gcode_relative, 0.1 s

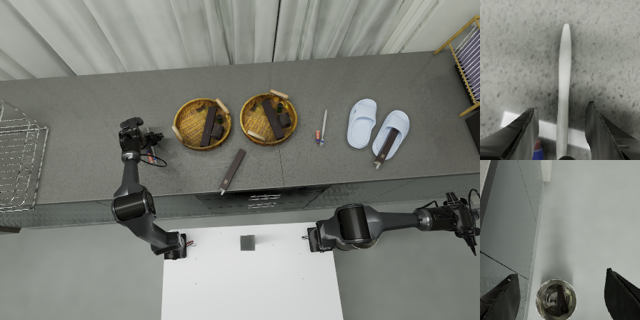R 22 -678 174, 7 -67 -74, -99 -10 0, 60. L 412 385 38, 40 12 -91, 29 -96 0, 32. Camera -43 -8 1017, 33 2 -94, -5 -100 -3

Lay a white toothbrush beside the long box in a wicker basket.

T1 G91 G1 X0.0 Y0.0 Z0.0 A0.0 B0.0 C0.0 S59.7
T2 G91 G1 X0.0 Y0.0 Z0.0 A0.0 B0.0 C0.0 S31.7
